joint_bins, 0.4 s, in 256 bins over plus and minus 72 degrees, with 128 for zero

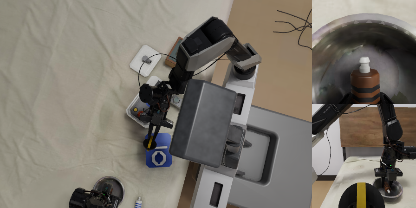R joints 45 110 -48 -38 35 -34, 257 60 236, 0 94 -34, 100 0 0, 8. L joints 1 123 -73 21 0 90, 371 331 41, 1 0 -100, -100 0 -1, 26. Camera 235 71 1062, 5 -17 -98, -96 -28 0

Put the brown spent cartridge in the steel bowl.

128 128 128 128 128 128 0 128 131 129 123 128 128 109
